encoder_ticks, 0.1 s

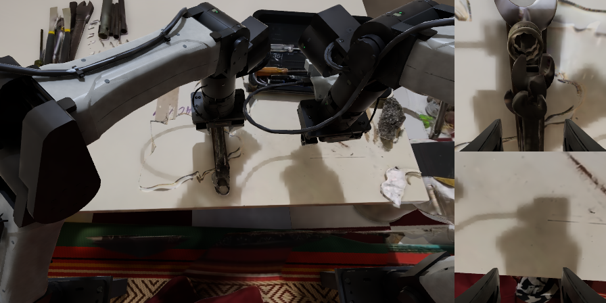R joints 28 96 76 -69 0 23, 270 -180 117, 3 0 -100, 9 -100 0, 46. L joints -44 135 119 -76 1 -48, 325 5 62, -3 0 -100, 7 -100 -1, 45. Camera 59 2 557, 39 -2 -92, -3 -100 1
2365,3141,2913,1269,2052,2305,46,1547,3583,3405,1188,2055,1503,45

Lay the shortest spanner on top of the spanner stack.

2365,3141,2913,1269,2052,2305,46,1549,3549,3420,1163,2056,1505,46
